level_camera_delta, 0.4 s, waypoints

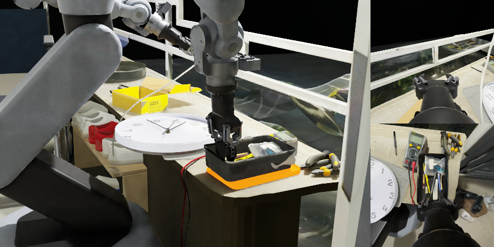R 94 403 1050, 9 100 5, 52 0 -85, 30. L 78 274 1720, 82 57 -1, -2 1 -100, 90. Camera 444, 0 28 96, 100 0 0

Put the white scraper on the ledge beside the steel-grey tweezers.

R502505501500500500499
